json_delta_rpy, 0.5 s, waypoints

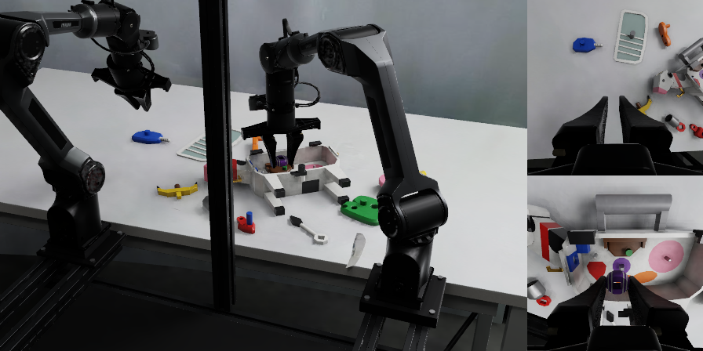R 296 -8 67, -2 -3 -100, 52 -85 1, 30. L 248 274 183, 47 -3 -88, -7 -100 0, 15. Camera -943 -322 740, 84 24 -49, 27 -96 0

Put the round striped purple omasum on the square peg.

{"right": {"position": {"x": 4.4, "y": -5.8, "z": -10.2}, "rotation": {"roll": 0.7, "pitch": -0.8, "yaw": 1.2}, "grip": 0.00}, "left": {"position": {"x": 0.2, "y": -0.7, "z": -0.2}, "rotation": {"roll": 0.0, "pitch": 0.1, "yaw": 0.0}}}
